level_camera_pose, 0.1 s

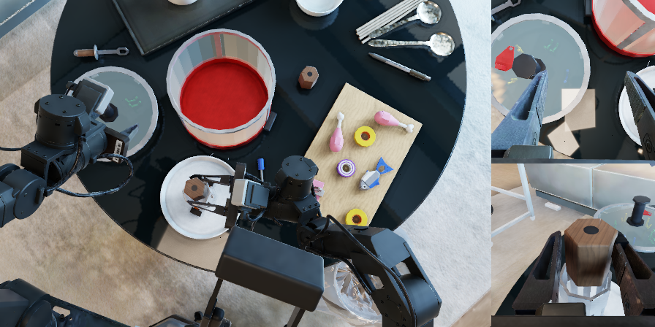R -89 796 84, -98 0 17, 17 0 98, 38. L -224 758 201, 27 76 58, 91 0 -42, 64. Camera 960, 0 99 16, 100 0 0
R478699271402500517517500598038 L444689300527576558591500458064

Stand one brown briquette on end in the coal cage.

R478700271402500518518500598015 L444689300528576558591500458065
